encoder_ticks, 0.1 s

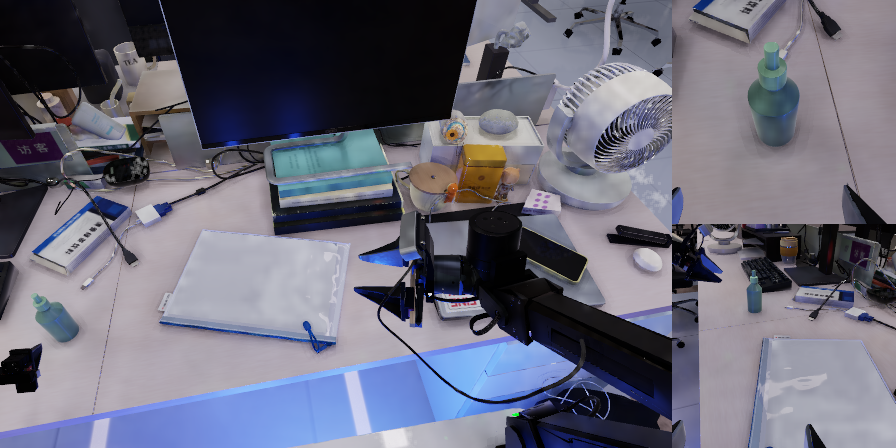R joints 8 63 26 21 -63 -14, 249 -109 193, 29 94 -15, 95 -30 -2, 57. L joints 53 59 29 -20 44 40, 248 427 112, 81 -7 -58, -8 -100 1, 77. Camera -112 -8 714, 66 -11 -74, -16 -99 0
2141,2762,2339,2287,1331,1885,57,2653,2722,2383,1817,2545,2503,77

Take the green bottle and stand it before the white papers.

2141,2762,2339,2287,1331,1885,58,2652,2720,2387,1807,2554,2508,78
